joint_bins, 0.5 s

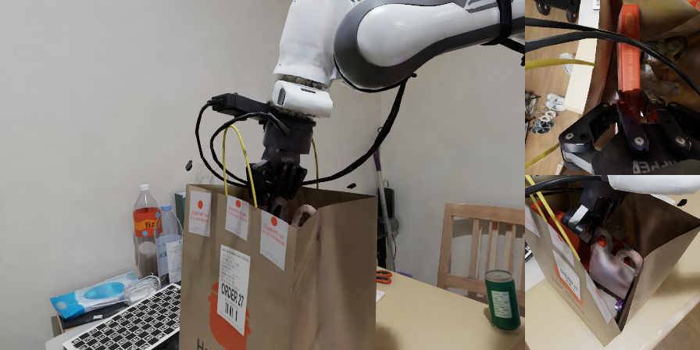R joints -69 51 95 -114 -51 119 -152, 606 134 340, 19 20 -96, 29 -95 -14, 24. Camera 170 457 491, 80 -58 -15, -59 -80 -4

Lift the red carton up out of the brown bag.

127 133 153 146 127 95 125 67
